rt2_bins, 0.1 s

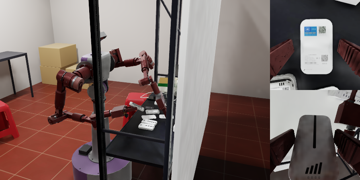R 444 -299 152, 92 32 23, -27 94 -22, 63. L 607 -60 29, 39 10 -91, 24 -97 0, 71. Camera 938 -1681 816, -32 88 -34, 94 34 0

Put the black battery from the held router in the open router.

0 128 128 128 128 128 128 196 128 128 135 128 128 128 78
